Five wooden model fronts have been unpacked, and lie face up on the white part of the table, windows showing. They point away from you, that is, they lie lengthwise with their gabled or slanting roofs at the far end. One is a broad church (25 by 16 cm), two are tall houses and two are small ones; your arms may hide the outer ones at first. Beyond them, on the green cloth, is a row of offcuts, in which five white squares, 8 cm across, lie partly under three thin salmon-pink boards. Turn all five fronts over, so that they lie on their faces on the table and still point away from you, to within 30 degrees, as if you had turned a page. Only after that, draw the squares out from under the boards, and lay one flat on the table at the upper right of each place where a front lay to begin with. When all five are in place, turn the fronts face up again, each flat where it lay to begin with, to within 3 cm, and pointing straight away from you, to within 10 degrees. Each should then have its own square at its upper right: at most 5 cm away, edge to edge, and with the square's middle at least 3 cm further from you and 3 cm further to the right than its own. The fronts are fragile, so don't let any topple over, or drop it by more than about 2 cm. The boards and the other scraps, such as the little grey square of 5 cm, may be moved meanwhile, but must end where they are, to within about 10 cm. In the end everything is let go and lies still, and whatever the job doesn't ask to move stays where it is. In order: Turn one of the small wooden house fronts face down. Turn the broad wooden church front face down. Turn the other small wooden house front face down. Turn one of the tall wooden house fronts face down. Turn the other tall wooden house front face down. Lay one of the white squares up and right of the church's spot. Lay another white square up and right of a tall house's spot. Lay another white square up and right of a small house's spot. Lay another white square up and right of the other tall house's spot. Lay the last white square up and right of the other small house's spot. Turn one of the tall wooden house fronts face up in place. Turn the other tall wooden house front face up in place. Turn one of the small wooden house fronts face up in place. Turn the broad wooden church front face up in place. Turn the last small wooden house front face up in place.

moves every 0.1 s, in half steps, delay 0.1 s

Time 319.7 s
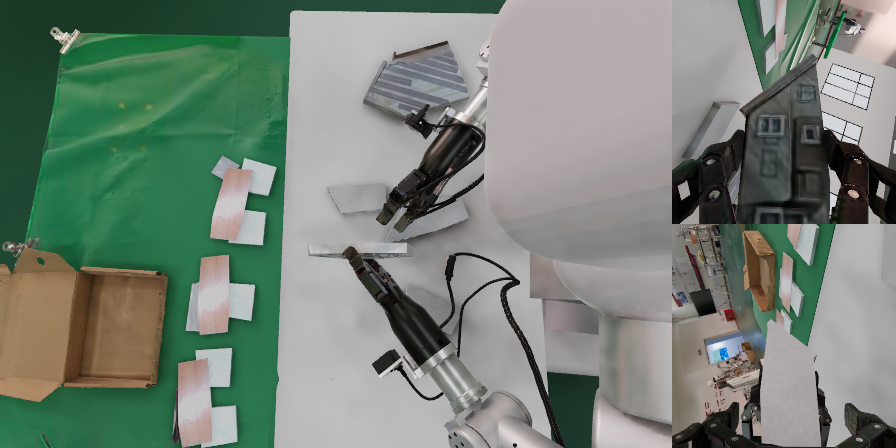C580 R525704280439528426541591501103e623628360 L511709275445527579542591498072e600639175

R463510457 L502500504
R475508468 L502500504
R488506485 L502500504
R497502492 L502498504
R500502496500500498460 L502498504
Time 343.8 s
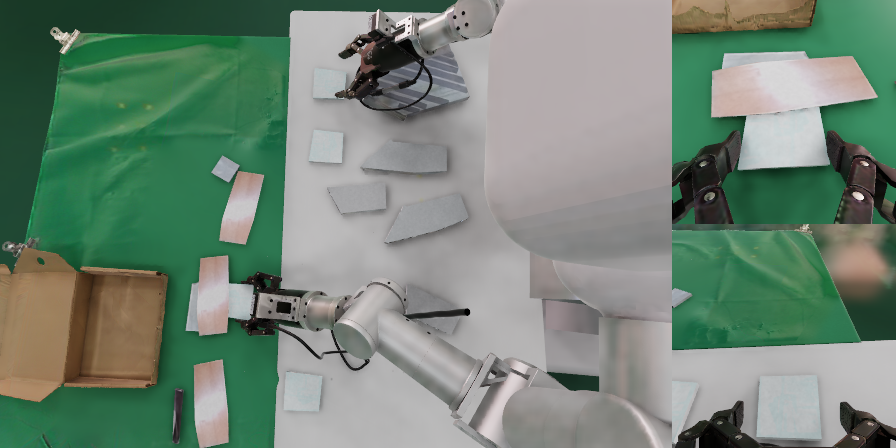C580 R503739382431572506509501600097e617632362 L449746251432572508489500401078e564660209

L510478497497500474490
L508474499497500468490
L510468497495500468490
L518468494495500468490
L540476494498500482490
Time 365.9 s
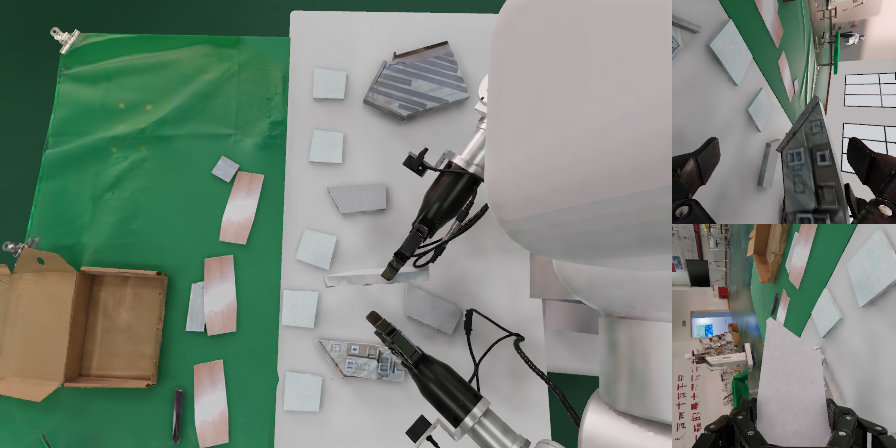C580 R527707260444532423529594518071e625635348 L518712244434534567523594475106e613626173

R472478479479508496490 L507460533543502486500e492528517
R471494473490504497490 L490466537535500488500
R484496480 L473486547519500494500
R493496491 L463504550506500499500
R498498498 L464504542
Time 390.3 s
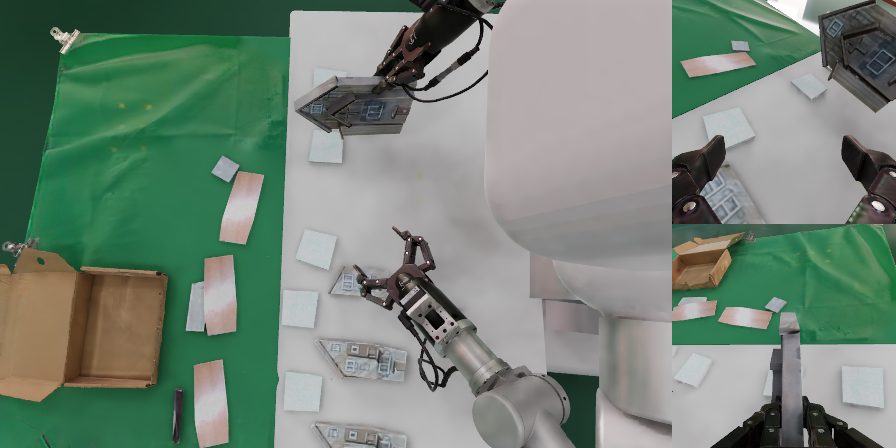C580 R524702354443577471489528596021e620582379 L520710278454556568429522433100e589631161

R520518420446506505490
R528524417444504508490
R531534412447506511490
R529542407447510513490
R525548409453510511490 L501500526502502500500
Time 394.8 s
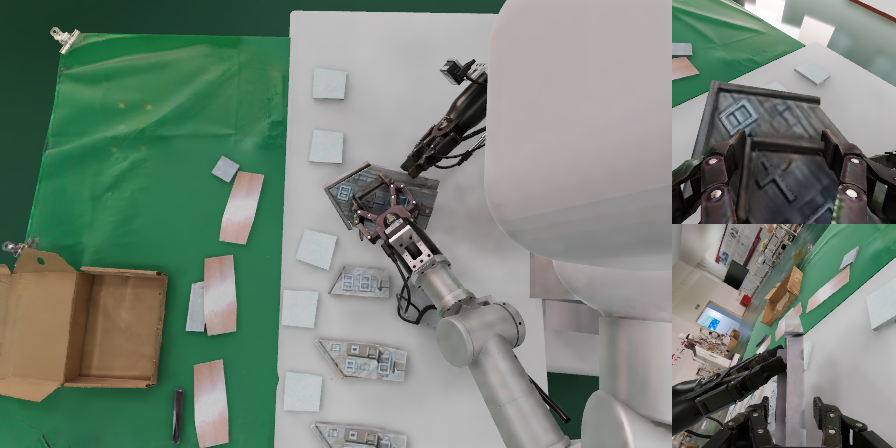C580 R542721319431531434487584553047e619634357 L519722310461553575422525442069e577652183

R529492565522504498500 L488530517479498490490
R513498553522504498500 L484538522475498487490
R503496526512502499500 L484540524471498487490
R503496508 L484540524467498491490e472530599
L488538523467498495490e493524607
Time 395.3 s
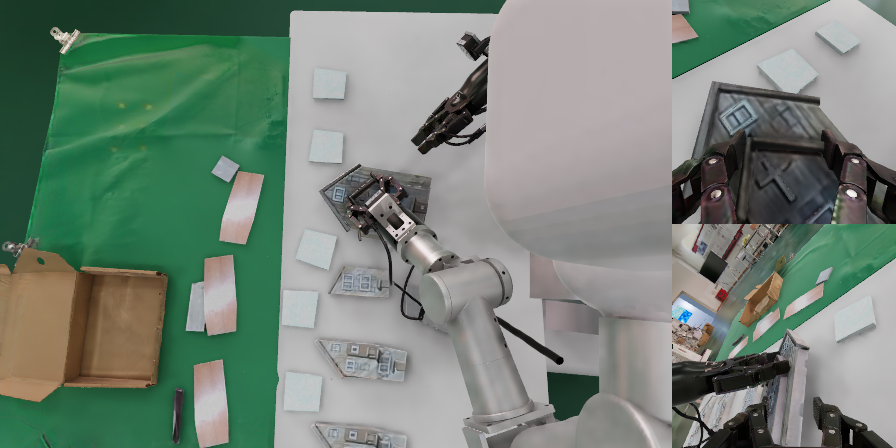C580 R547720331430541441490576564047e626625360 L516732313466573559427518434069e565658196

L492536519469496495490
L493530511474498499490
L497524510478500500490
L501520506482500500490
L499514506486500501490
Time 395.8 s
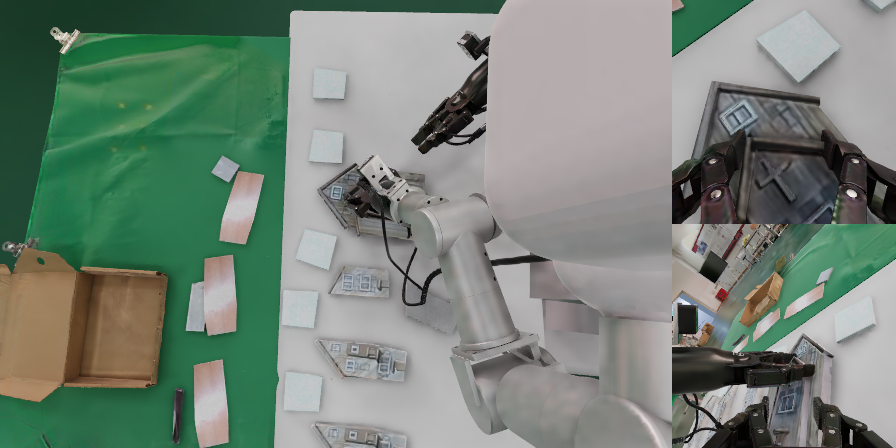C580 R547720331430541441490576564047e626625360 L515741317467586538428504430069e563661218

L498508500492502501527
L498504500498502500527
L498502496500500500522
L499502494498500500508
L500502496
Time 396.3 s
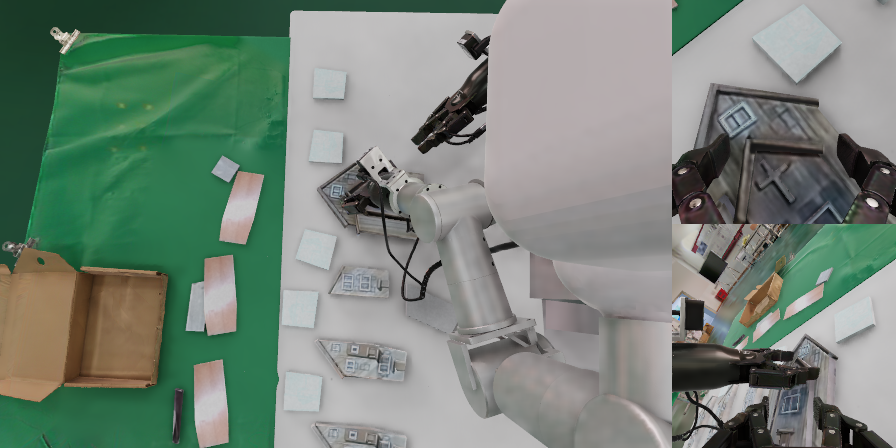C580 R547720331430541441491576564047e626625360 L515742317467588535428501431094e562661223

hold
hold
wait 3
L500476496504500498500
L502450496509500493500
L503458486527498487500
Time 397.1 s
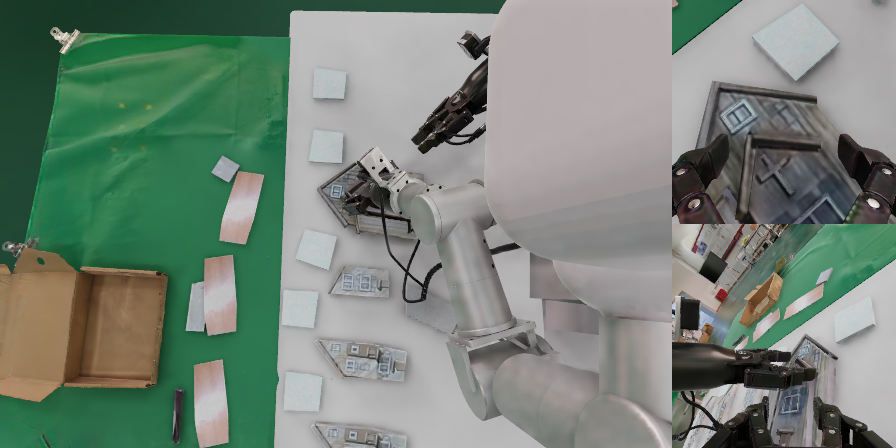C580 R547720331430541441491576564047e626625360 L516739317469588536428503431095e562660219

L504476476540496480500
L508490445541492484500
L508482441544490494500
L535490428538488500500
L538492418531486507500e596446392
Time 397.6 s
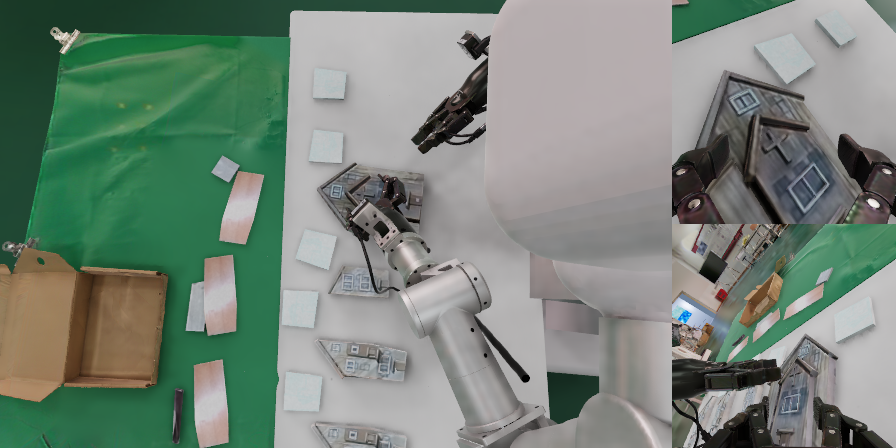C580 R547720331430541441491576564047e626625360 L519732308475572565433535435095e568655191

L565498407521486508500
L567506391513482513500
L581512385501480514500
L584522377489480513500
L584522377481476508500
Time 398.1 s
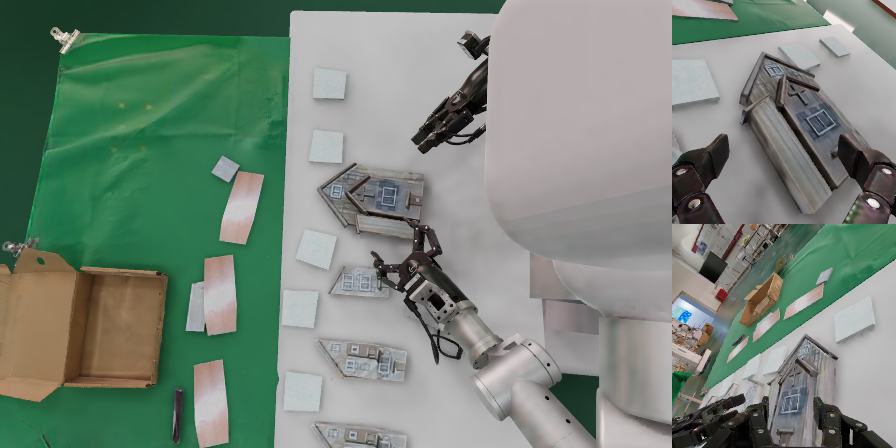C580 R547720331430541441491576564047e626625360 L532730284457558569436534431095e600638176

L582526375472476505500
L578524381470476501500
L573526384468476497500
L564524399469480495500
L557522412473482495500
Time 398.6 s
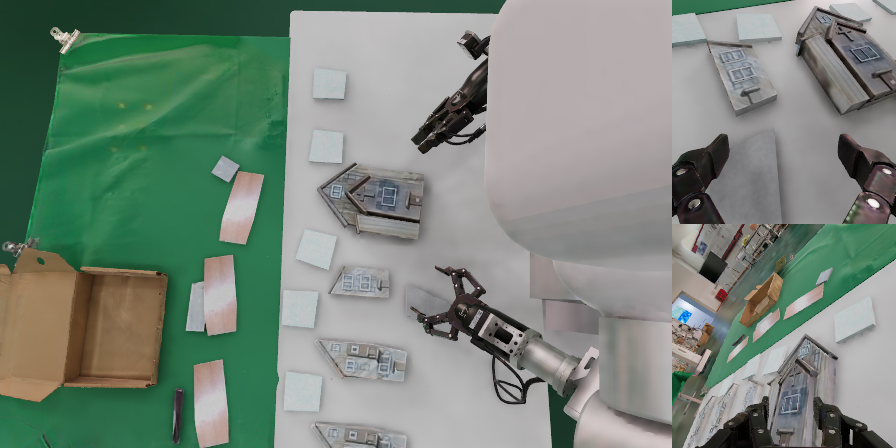C580 R547720331430541441491576564047e626625360 L550736256443569544449512415095e630618192

L543516431478486496500
L537514446481490496500
L519506470492494497500e507486513
L509502487e499496494
hold
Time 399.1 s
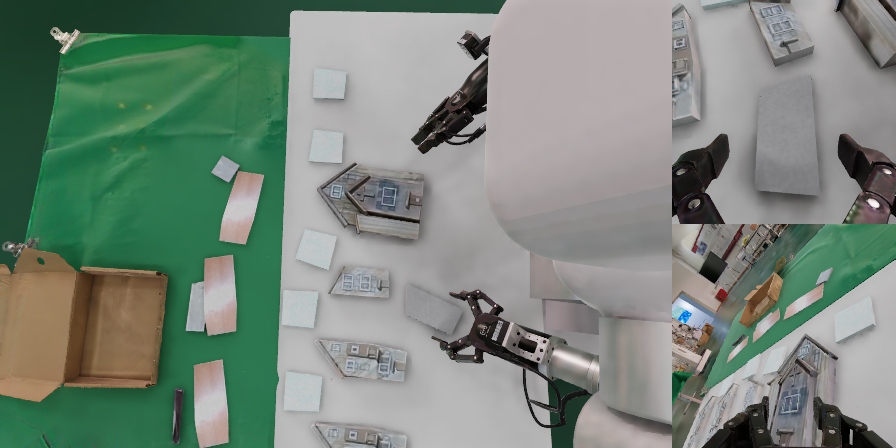C580 R547720331430541441491576564047e626625360 L559739242442576527457500410095e637609204

hold
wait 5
L500516500
L500532500
L496534500
L496528500
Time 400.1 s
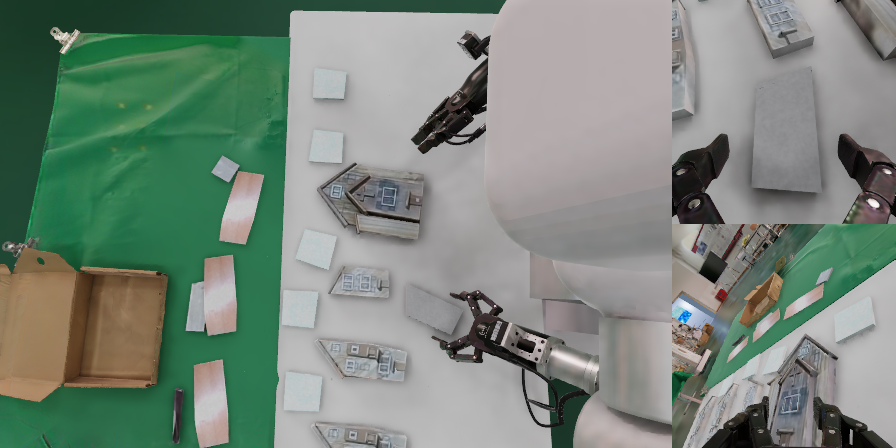C580 R547720331430541441491576564047e626625360 L559743242442577528457500410095e636612203

L498514502500498500460
L498504502500498500460
L498502500500500500461
L498502498500500500479
L498502498500500500486
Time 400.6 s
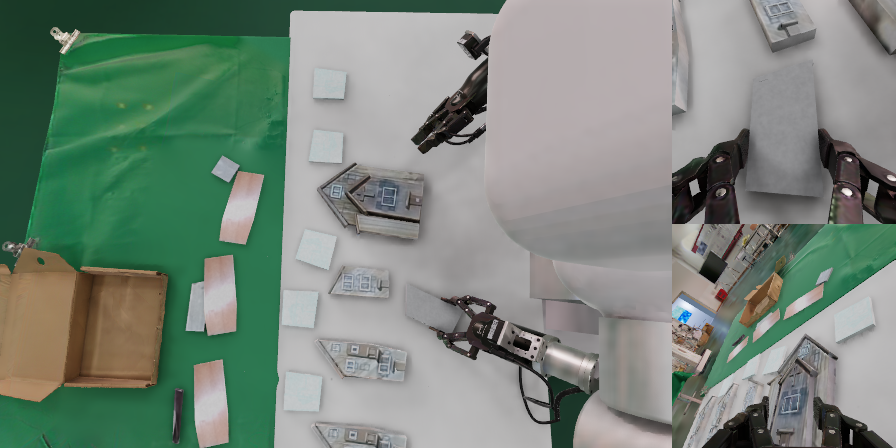C580 R547720331430541441491576564047e626625360 L559745243442576528457500410062e636614204

L500502498500500500486
L500502498500500500486
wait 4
L492476505502498498490
L483450510506494495490
L453440531519484488490
L431444549530476479490
L420448564536474476490
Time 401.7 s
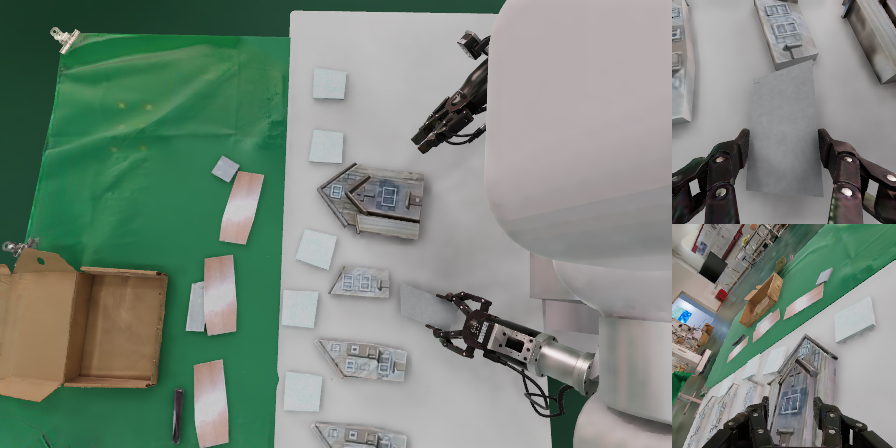C580 R547720331430541441491576564047e626625360 L554738246446579529466512407062e635612201

L425456572538474474490
L435464575538478474490e467564489
L439468575540480474490e461572494
R491496487489504495510 L447470568539480472490
R483492476481510488510 L450468563539482472490
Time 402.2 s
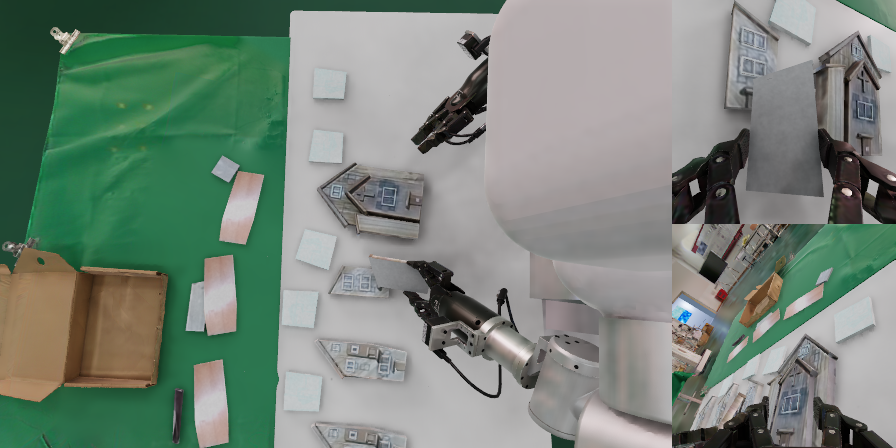C580 R546720331430541441493578562050e626625360 L539729266462578549501554416062e626626193

R472488459470512483525 L456464561542484474490e431558455
R469484449460514480520 L459462554542486476490
R462480444456516478531 L467458552544486475490
R458478442455518476522 L467452550544484477490
R459476438453518477518 L468452539540482480490e471516487
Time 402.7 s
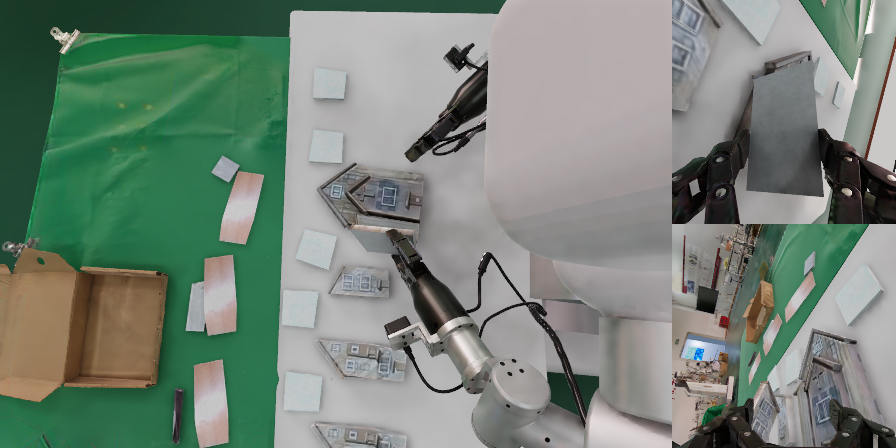C580 R539717321429535439516593534084e625626360 L531718281470562572527578444062e612637185

R459474438453518477508 L471454535538482482490e486514503
R460476440453516475500 L475462529533484485490
R462474442453514475500e504518478 L477470527527486487490
R456480440462512480500e503524470 L479486530518490494490
R444484447468514485500 L481504534508494497490
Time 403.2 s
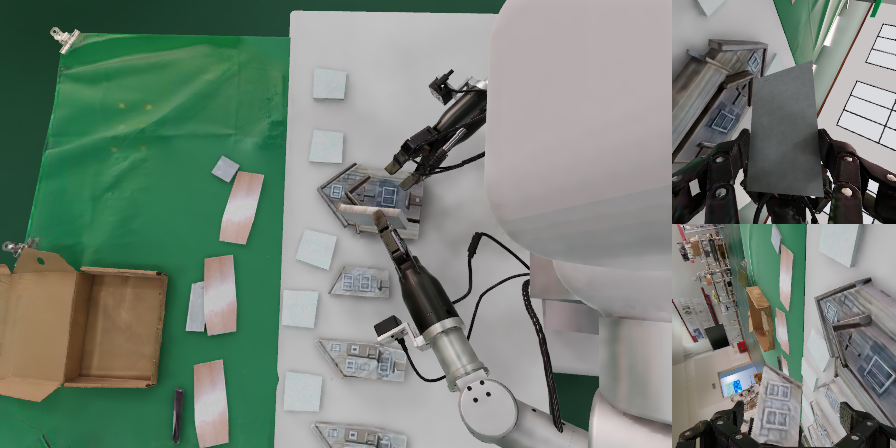C580 R529711307427526438541590490096e625629357 L525707291467542584545586474062e608641185

R444496447481506492500 L490504523
R447506449494502499500 L495498509
R456506462
R469504469
R482502484
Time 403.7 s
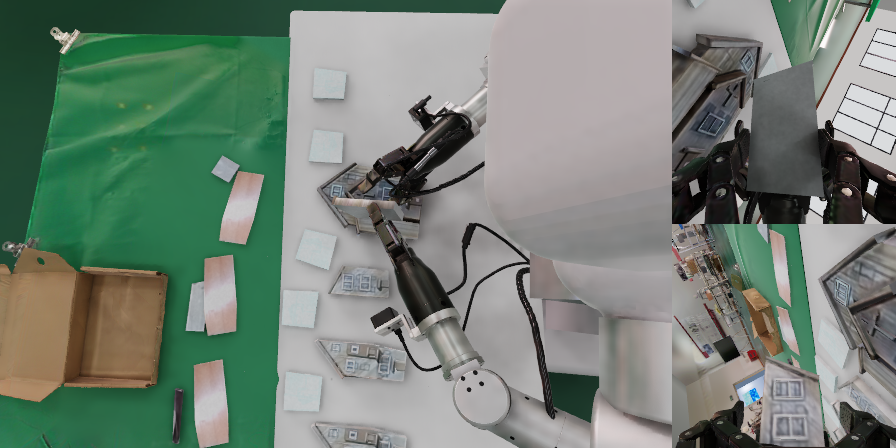C580 R517712296425524439546586478096e622635353 L523708294466541585546586477062e607643188

R493498491
R500498496500498500460
R500498496500498500460
R500500496500498500460e501504492
R500500496500500500479e503504490
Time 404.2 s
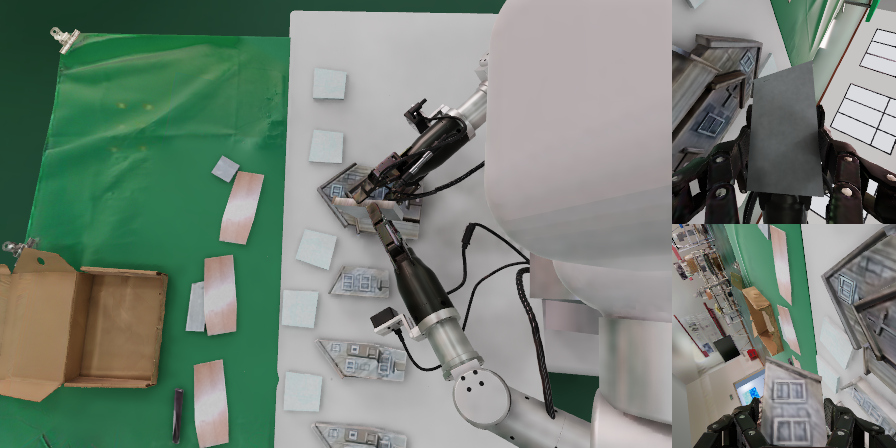C580 R516712295425524438546586478066e621636353 L523708294466541585546586477062e607643188

R498498500500502500485
R500500500500500500485
R500500500498500500485
hold
hold
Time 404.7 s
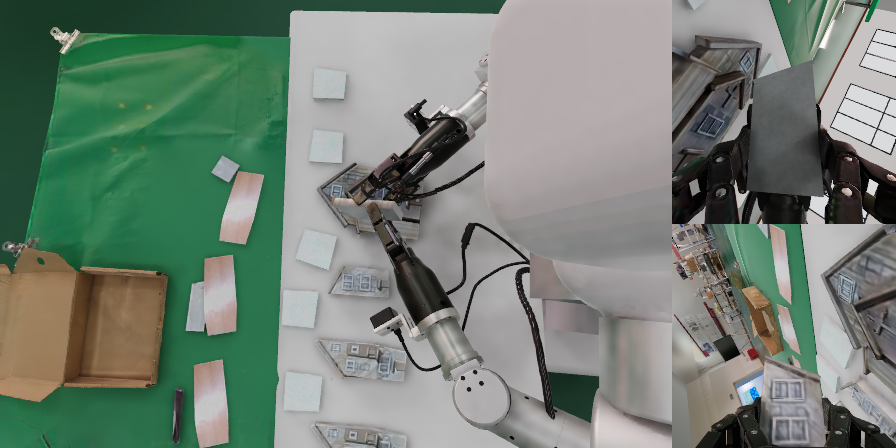C580 R516712295425523438545586478063e621636352 L523708294466541585546586477062e607643189

hold
hold
hold
hold
L500500502500500500536
L500500502500500500536
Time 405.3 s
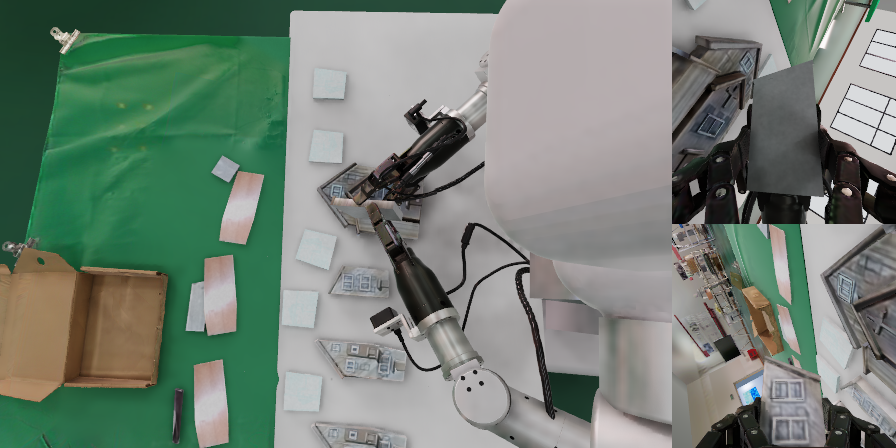C580 R516712295425523438546586477063e621636351 L523708294466541585546586477065e607643189

L500502498500500500529
L498502496500500500511
L498504496
L498502496
hold
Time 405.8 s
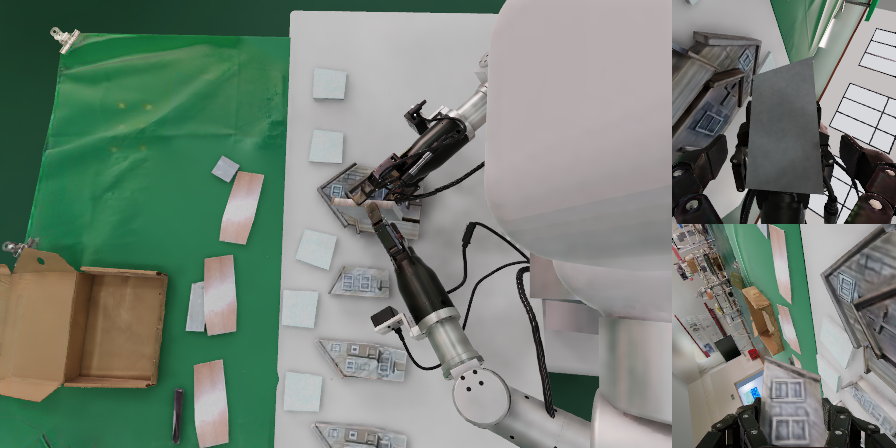C580 R516712294425523438546586477063e622636352 L523707295466540585546586478097e608643188

hold
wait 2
R516498520506498501490 L510488475
R533498543512498503490 L521476448
R522516560530498503490 L526500417483502510500
R504534562545496505490 L522526399466502518500
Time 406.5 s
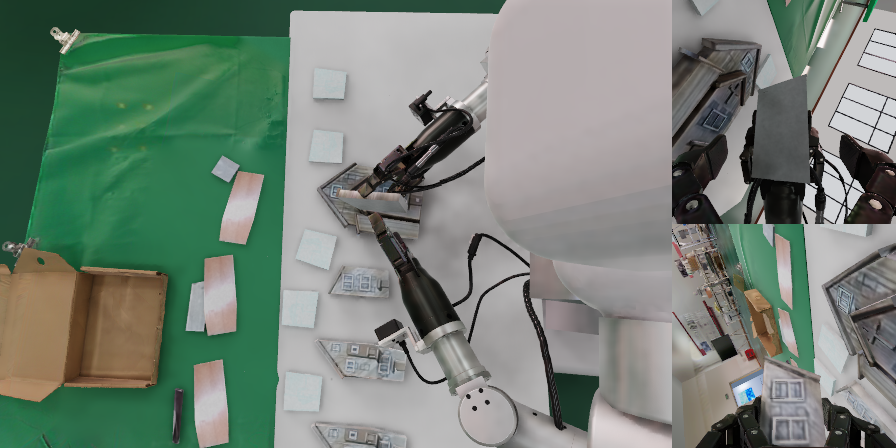C580 R519713300425527440544588485063e623633353 L525705287465541584544586476097e610639185

R493534567553494507490 L516546396456502523500
R491536571555494506490 L512556398450502525500
R491532571555492506490 L509554395448502525500
R493532573557490504490 L511546392448504525500
R495526573557488504490 L513538386448506525500
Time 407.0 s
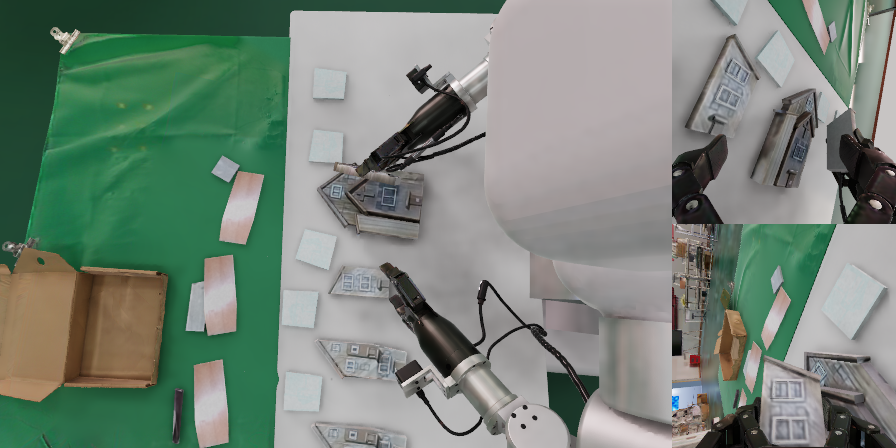C580 R517723319426550454538587532063e627627357 L527718259455565561523575438097e620624180

R495522573555488504490 L514530382448506525500
R497520573555488502490 L519522375448506523500
R500518574554488500490 L523514373448506519500
R503516572554484500490 L525504369447510517500
R509518569554482500490 L525494367447510517500
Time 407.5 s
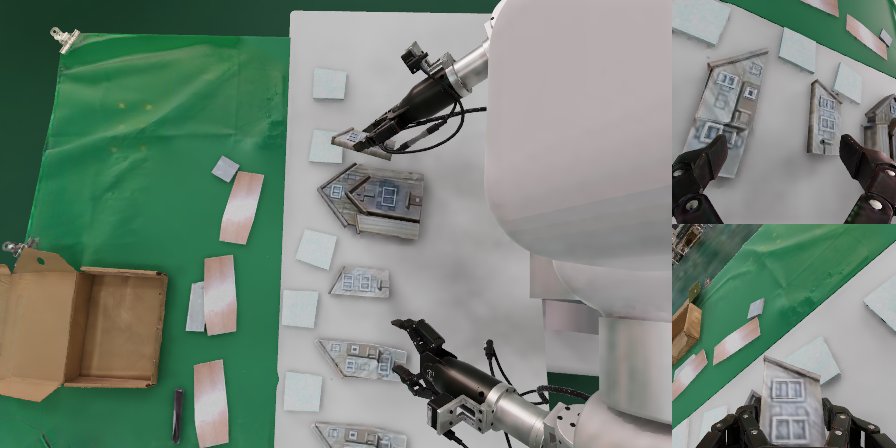C580 R516729339429566476530559575063e628621361 L530724226442575530503539408097e629610184

R515520569552482499490 L526492383453510515500
R519524568552482495490 L528490399463508512500
R523528564548480493490 L522490421471508509500e498464482
R524530554542480494490 L522492437476508504500
R523540548531486493490 L513496469488502501500
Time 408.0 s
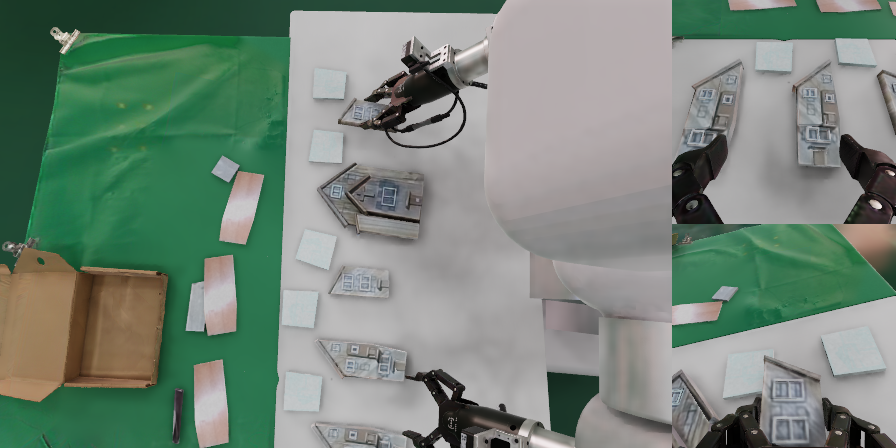C580 R520735358433574498515516598063e625618367 L534721200433574508491503400097e632599182

R522548536523490494490 L507500491
R510542521514494497490
R507536507
R500518502502500500524
R501506506502502500524
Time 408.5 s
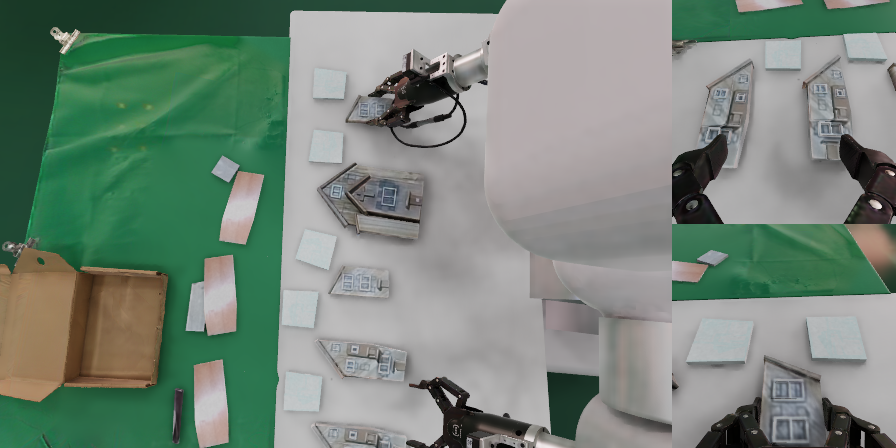C580 R524745364436577505509501600065e623623365 L536721197433574506491500400097e632598183

R498500502502500500519
R500500500500500500506
hold
hold
hold
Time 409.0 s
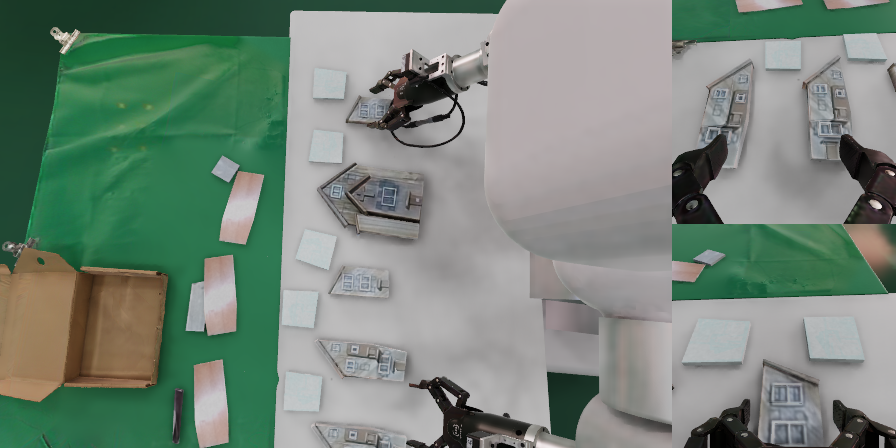C580 R523745365436576506509500600085e623623365 L536721197433574506491500400097e632597183

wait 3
R504474498
R508450497502502502500
R540440476509508505500
R570440461513516507500
R589446449506514503500
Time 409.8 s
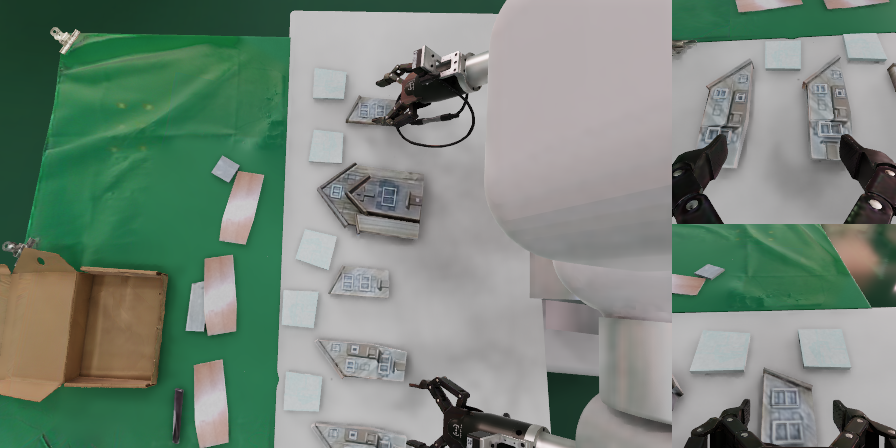C580 R528735363434574513514495599085e628616364 L536721197433574506491500400097e632597183

R589446449500506502500
R580456452496498500500
R569466451492492497500
R550474457491488495500
R540480460491486495500
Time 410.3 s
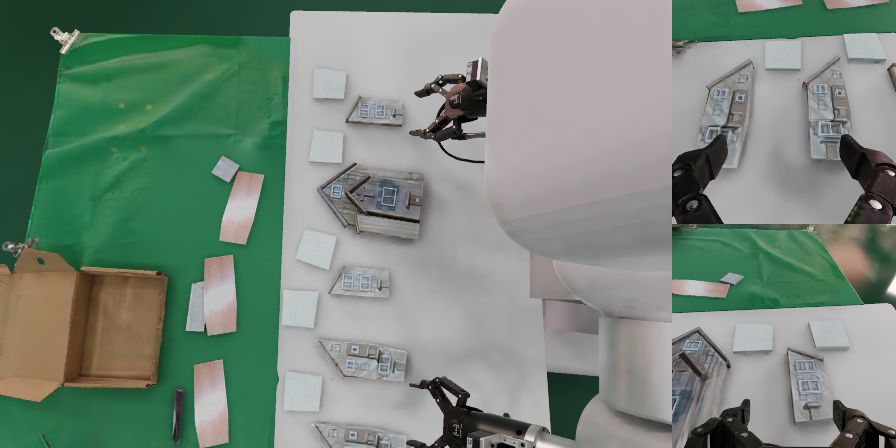C580 R546723350433573512514497599085e641602354 L536721197433574506491500400097e632597183

R520490478494492499500e485474532
R509500491
hold
hold
hold
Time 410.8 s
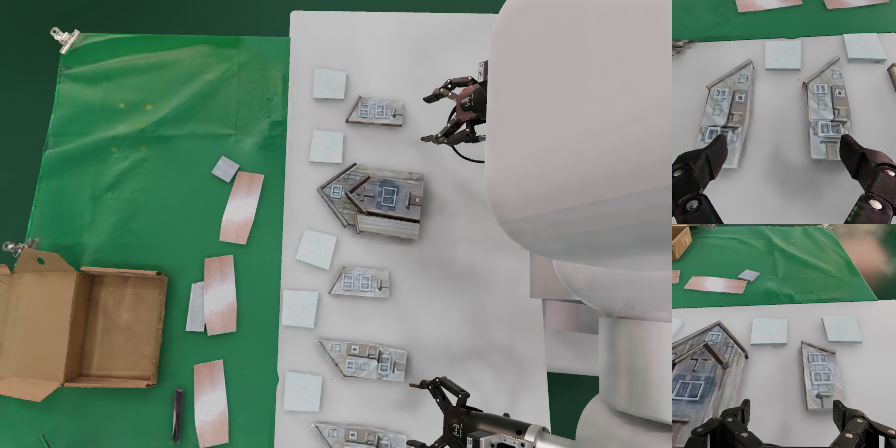C580 R550721347433574506510501600085e639596359 L536721197433574506491500400097e632597183

hold
hold
hold
hold
hold
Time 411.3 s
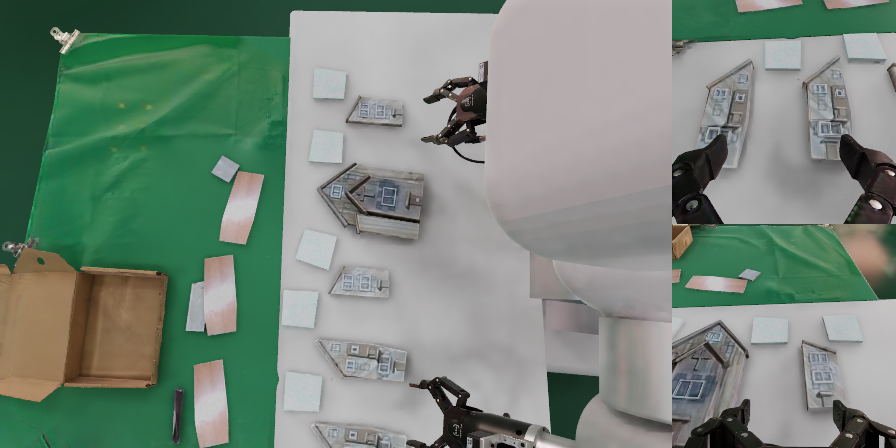C580 R550721346433574506509501600085e639596360 L536721197433574506491500400097e632597183

hold
hold
hold
hold
hold
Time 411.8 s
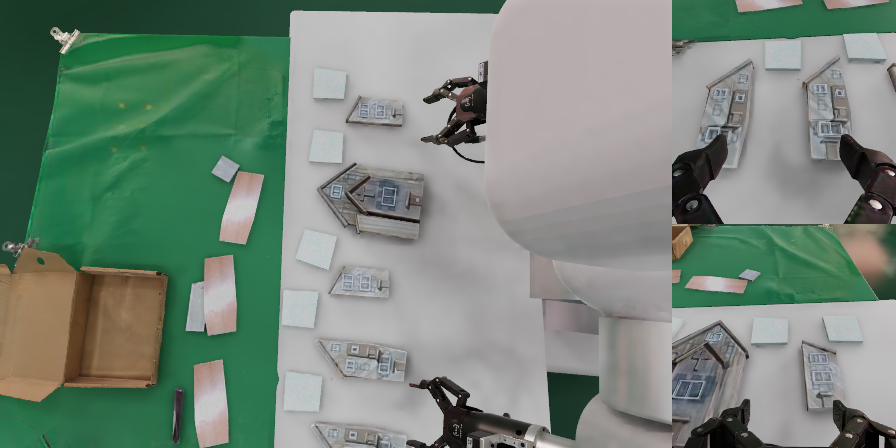C580 R550721346433574506509501600085e639597360 L536721197433574506491500400097e632597183

done
